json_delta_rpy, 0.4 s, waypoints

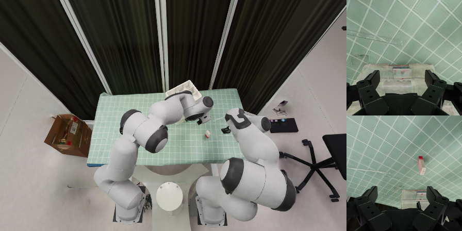R 413 -356 202, 40 29 -87, -58 81 0, 85. L 526 -135 115, 25 18 -95, -59 81 0, 76. Camera -153 -15 1265, 51 1 -86, 3 -100 0

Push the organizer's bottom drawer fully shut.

{"right": {"position": {"x": 0.0, "y": 0.2, "z": 0.1}, "rotation": {"roll": 0.0, "pitch": 0.0, "yaw": -0.1}}, "left": {"position": {"x": -32.6, "y": -14.8, "z": 56.9}, "rotation": {"roll": -4.8, "pitch": 6.6, "yaw": -0.2}, "grip": 1.00}}
